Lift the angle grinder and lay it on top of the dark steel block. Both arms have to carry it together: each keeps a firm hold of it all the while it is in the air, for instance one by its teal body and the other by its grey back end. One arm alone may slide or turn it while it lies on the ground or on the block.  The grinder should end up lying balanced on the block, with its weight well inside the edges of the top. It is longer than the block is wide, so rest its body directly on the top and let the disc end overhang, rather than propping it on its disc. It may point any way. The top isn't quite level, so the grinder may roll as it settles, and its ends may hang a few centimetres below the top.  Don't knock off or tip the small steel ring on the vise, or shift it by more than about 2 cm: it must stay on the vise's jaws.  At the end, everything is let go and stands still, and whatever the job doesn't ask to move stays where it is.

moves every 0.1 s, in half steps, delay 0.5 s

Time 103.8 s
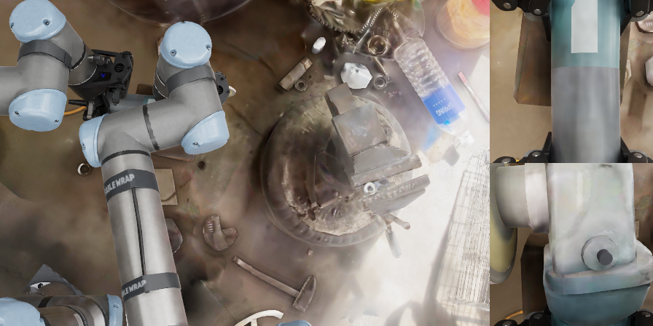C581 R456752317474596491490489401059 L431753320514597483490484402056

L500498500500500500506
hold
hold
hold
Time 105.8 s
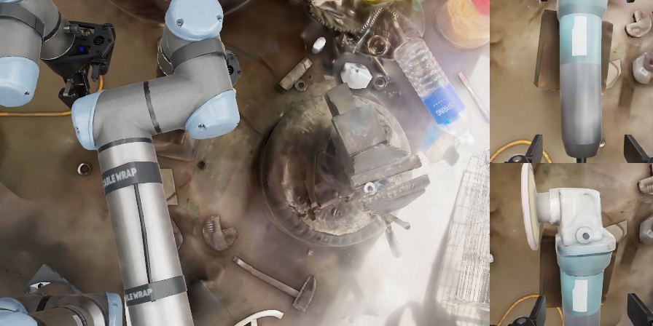C581 R462730319474596492490489401077 L428731324514597482490484402078

R498506501
R498506501
R498506501
R497506500
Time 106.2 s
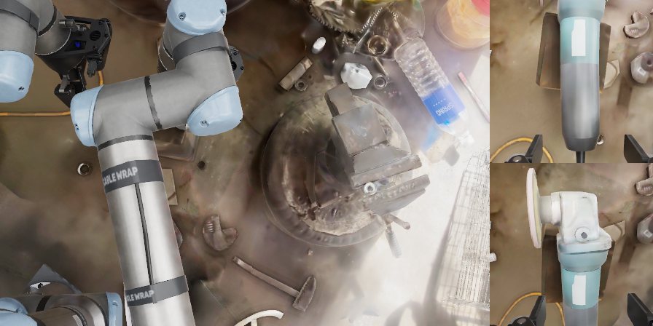C581 R463726319474596492490489401077 L427728325514597482490484402078

R499504498
hold
hold
hold
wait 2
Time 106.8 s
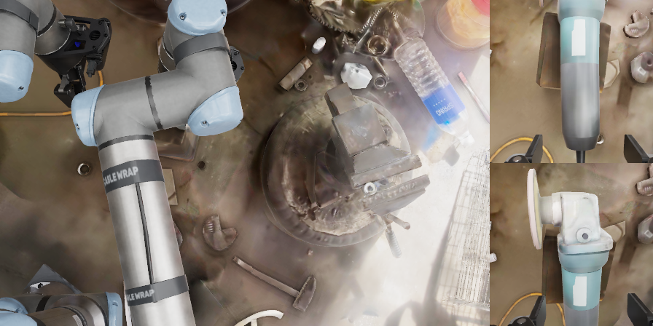C581 R463727320474596492490489401077 L427728325514597482490484402078

hold
hold
hold
hold
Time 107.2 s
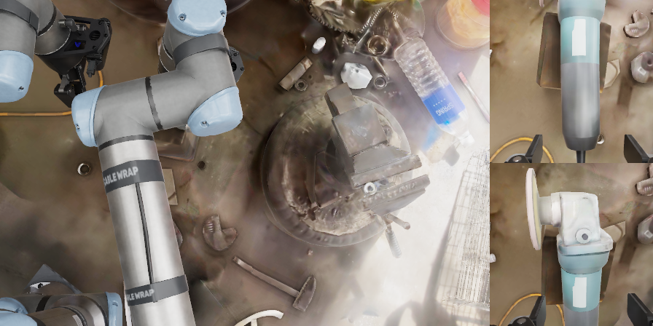C581 R463728319474596492490489401077 L427728325514597482490484402078

hold
hold
hold
hold
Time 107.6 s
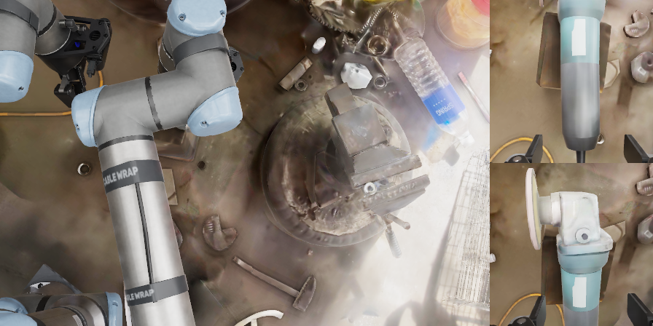C581 R463728319474596492490489401077 L427728325514597482490484402078

hold
hold
hold
hold
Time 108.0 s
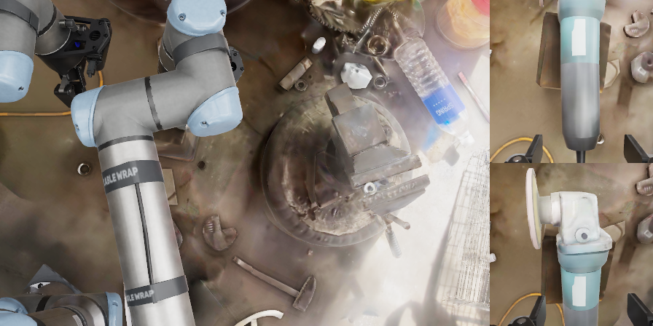C581 R463727319474596492490489401077 L427728325514597482490484402078

done
